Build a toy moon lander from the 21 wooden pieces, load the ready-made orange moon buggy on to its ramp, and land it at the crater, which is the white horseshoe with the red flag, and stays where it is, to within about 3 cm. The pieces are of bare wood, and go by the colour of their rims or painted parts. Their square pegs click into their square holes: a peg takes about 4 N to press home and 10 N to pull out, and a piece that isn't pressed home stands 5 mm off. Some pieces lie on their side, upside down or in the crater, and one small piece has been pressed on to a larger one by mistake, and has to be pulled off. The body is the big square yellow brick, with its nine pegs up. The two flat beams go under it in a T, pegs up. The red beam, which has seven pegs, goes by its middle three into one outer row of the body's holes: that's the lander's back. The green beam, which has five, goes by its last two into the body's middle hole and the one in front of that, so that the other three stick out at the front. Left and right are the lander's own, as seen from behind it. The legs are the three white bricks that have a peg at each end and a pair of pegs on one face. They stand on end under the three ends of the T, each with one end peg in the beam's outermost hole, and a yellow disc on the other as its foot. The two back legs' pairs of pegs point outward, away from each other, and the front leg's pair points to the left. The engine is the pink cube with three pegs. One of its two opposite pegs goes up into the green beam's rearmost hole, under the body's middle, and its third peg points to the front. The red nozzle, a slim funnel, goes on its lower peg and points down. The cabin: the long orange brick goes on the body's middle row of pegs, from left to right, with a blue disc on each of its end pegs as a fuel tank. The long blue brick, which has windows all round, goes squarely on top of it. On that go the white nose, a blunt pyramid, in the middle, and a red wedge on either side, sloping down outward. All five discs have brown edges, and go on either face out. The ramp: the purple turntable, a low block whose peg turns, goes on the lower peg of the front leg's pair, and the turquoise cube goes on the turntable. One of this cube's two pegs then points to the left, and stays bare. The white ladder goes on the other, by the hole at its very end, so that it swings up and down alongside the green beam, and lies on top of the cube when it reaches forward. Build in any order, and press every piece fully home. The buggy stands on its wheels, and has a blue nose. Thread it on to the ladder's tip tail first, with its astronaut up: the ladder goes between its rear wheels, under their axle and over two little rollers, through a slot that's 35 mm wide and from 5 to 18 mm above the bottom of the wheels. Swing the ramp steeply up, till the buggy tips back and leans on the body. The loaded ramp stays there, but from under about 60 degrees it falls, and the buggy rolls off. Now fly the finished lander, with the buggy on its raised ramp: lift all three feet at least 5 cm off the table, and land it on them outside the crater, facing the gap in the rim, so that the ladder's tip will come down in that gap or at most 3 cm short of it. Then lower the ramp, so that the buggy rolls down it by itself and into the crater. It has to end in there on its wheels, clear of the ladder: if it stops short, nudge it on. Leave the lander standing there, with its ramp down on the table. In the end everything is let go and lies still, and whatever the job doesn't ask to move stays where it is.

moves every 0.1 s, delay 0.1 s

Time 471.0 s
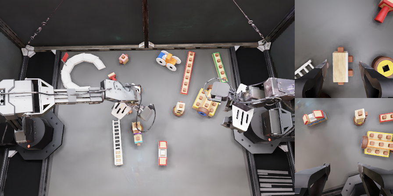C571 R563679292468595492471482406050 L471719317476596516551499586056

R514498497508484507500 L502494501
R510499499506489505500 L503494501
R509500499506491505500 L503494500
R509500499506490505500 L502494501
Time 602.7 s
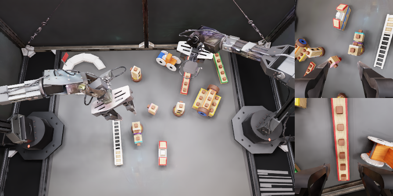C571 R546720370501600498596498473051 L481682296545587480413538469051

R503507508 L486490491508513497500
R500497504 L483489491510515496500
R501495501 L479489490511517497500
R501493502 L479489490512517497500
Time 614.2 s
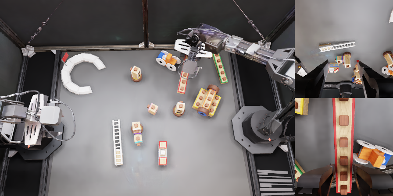C571 R539708365498600502597502478031 L428672285541591503498498600051

R469454463504498508490 L503503501
R471454459503499508490 L503502501
R474457457503499508490 L504503501
R478465457501498506490 L503503501
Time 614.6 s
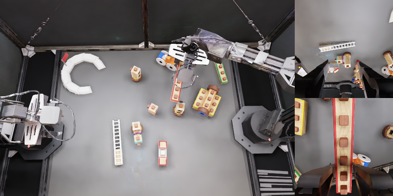C571 R530695352491600505597510479031 L428672285541591503498498600051

R482470459501498505490 L503503501
R487478465500499503490 L503502501
R491484464499499502490 L504502501
R494491461498499500490 L504503501
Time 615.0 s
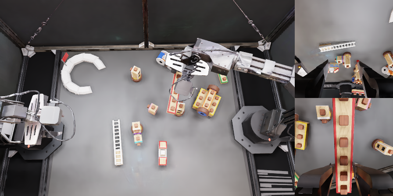C571 R526688338488599504597513480031 L428672285541591503498498600051

R496494461497499499490 L504502501
R499497458497498497490 L503503501
R500499456497499497490 L504502501
R501500459497498497490 L503502501
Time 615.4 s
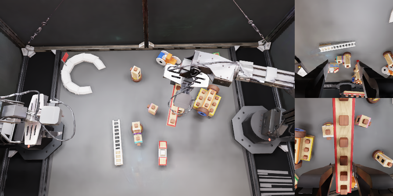C571 R525687325491600501598509481031 L428672285541591503498498600051

R502501459498498496490 L503502502
R506504458498499495490 L503503501
R505504461498499496490 L503502501
R505510466498498496490 L503503501
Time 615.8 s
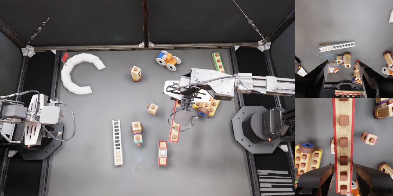C571 R527689312497600499598503482031 L428672285541591503498498600051

R505515471499499496490 L504503501
R505518474499499495490 L504502502
R503520482499499497490 L504502501
R501519491 L503502502
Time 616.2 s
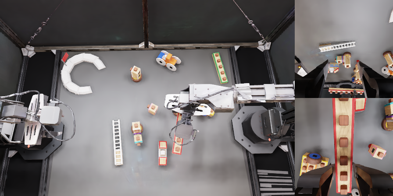C571 R529694303502600498599498483031 L428672285541591503498498600051

R499517495 L503503501
R500514496 L503503501
R499512496 L503504501
R499510496 L504503502
